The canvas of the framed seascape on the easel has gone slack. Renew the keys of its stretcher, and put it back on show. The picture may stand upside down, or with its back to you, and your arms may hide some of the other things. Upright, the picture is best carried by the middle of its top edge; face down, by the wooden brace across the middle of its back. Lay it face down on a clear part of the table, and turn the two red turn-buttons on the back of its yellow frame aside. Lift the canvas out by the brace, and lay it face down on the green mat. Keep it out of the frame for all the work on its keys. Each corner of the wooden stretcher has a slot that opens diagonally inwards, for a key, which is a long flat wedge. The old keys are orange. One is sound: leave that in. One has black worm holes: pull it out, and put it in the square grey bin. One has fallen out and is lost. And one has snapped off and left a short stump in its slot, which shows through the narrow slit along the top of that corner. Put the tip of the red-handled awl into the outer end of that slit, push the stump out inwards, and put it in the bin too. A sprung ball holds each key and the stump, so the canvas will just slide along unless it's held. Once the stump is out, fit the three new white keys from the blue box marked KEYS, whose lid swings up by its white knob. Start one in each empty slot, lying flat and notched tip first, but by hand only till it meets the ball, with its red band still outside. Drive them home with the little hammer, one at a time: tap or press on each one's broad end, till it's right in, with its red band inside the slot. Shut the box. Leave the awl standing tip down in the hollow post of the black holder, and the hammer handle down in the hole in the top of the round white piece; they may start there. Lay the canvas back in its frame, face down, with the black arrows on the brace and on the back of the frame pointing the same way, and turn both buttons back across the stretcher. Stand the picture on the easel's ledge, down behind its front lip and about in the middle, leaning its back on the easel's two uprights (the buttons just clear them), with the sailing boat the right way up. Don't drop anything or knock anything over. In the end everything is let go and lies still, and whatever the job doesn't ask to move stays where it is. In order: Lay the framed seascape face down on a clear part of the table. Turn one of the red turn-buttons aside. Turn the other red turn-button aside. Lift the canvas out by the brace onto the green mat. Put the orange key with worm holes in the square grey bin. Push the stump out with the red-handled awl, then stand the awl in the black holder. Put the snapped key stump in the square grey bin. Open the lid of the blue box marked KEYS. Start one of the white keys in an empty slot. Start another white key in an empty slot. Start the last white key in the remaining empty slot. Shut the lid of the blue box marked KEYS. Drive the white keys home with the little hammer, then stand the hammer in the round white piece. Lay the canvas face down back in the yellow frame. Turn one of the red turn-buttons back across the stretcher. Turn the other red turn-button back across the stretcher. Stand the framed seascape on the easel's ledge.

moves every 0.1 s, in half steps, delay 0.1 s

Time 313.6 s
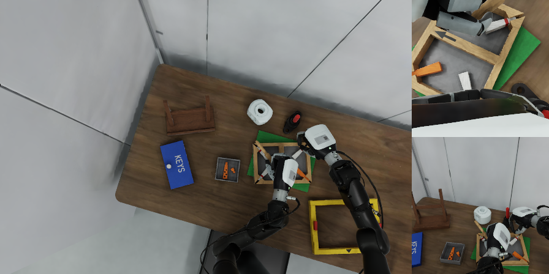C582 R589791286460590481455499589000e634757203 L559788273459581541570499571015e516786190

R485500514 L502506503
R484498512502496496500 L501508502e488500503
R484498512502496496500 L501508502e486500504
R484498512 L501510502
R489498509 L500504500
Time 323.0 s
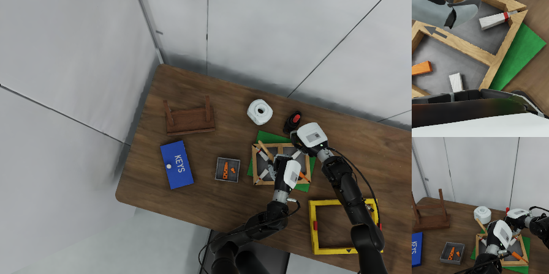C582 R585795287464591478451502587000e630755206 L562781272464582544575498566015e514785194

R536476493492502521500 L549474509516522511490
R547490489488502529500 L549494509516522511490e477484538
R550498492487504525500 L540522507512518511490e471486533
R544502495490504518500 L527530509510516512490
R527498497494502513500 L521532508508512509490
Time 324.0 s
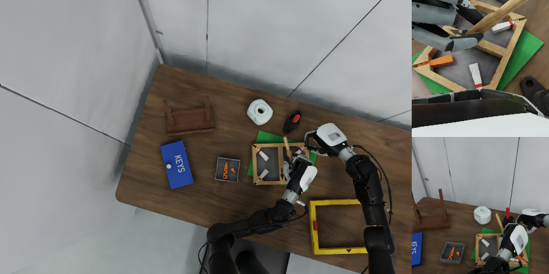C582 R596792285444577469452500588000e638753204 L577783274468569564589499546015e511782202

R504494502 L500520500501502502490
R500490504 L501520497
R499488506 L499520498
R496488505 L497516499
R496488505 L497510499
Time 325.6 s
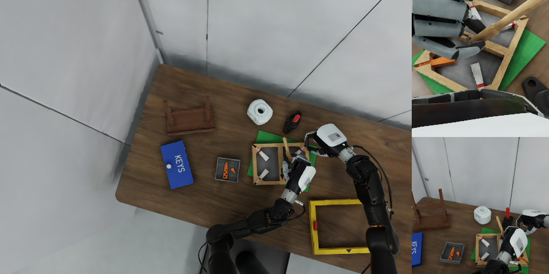C582 R596792284445577469452501588000e640753204 L577787275468569565589499545015e510782200

R498490504
R498492504
R499492503
R497492502
R497492502
R499492503
R499494503
R499494503
R499492503
R497492502
R497492502
R497510502 L500512500502502499490
R495528503 L501524502506506498490
R497534499 L498534501504506500490
R498534494497498499500 L496536500503504501490
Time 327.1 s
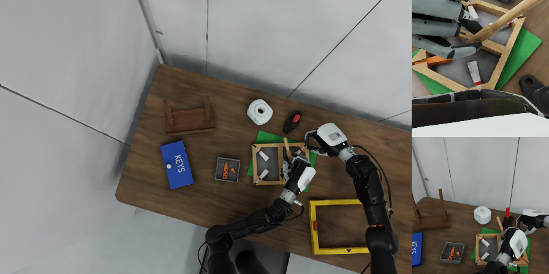C582 R596794285443577471453499588000e639753204 L578789275471567568590496543015e509782200

R505530490496498498500 L498522501
R511528488495500496500 L498510501
R511522491 L511500510
R509520492e512494500 L522496519
R508520490e512494500 L531484518502504496490
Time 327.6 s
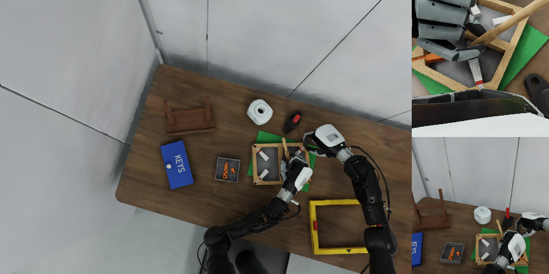C582 R596797285443577470452500588000e639753204 L577793276470566569591497542015e508783199

R511522491494500494500 L535470511506506494490
R508520490495500496500 L525472505506504494490
R507520488495500496500 L517482504504502495490
R505520490495500496500 L513486501
R504520488493500497500 L513488501
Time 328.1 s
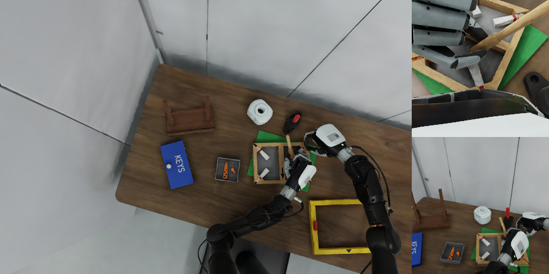C582 R597797285444577470453500588000e640752204 L581792278472566570591495540015e511782201

R504520488493500497500 L513486501
R504520488493500497500 L512486500
R504520488 L512488500
R503520486 L504494500499500498490
R504520488 L497500499
R502518489 L493504497
R504520488 L489506498498498501490
R504520488 L492504498
R504518488 L491500496
R502518489e509496499 L490496492e497504488
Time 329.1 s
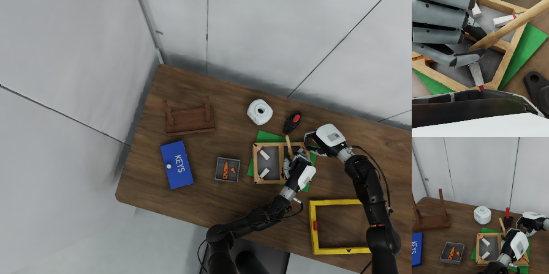C582 R597797285444577470453500588000e640751205 L580792277473566570591495540015e510782200

R502518489e509494499 L487494491e494506487
R504520488497498495500 L488498493
R502518489 L495498496
R502518489 L496500500
R502518489
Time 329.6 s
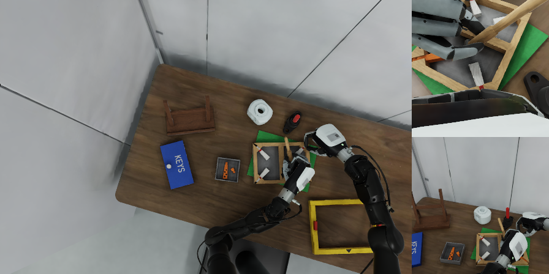C582 R597797285444577470453500588000e641750205 L579791276473566570591495540015e509783199

R502518489
R502518489
R502518489
R502518489
R504518488
R504518488
R502520489
R502518489
R502518489
R502518489
R501498494497500499500 L501482502
R498478501500500500500 L502462503498502501490
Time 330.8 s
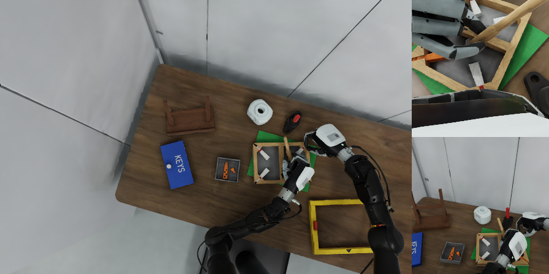C582 R597797285444577470453500588000e642750205 L578791276472566569591496541015e509783199

R500450504503498498500 L500458504500510500490
R503424512509498499500 L499460506503518498490
R501430513510498501500 L494476506504516500490
R507424522518494498500 L492486505503518501490
R512422526524492497500 L491494501501524502490
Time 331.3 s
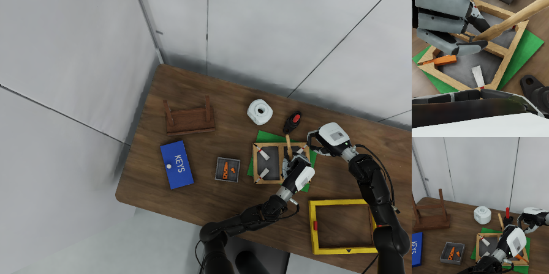C582 R598789285447579470451500587000e645747205 L578785276479567571595496532015e503780203

R517420527527490494500 L488494503503526501490
R520412520531486492500 L482494505503528501490
R522408512534482490500 L482496505503532501490
R517430508527486494500 L483494506504524502490
R518438498526484495500e543466489 L481496507504524502490
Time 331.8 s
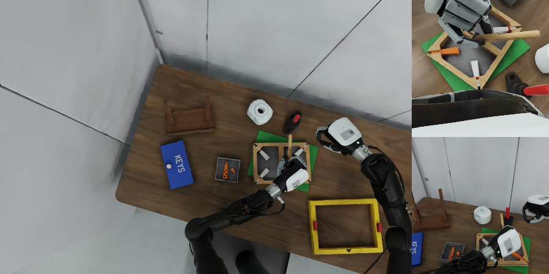C582 R602773288455587481442487580000e652742205 L576784275497567574599495509015e491775207

R521436489529478493500e553462483 L485498502503532501490
R526440474531474489500 L481498503504538502490
R526442469532474491500 L475500506503538505490
R520454461533472493500 L474498507502538503490
R516464454531470492500e562448467 L477498508502538503490
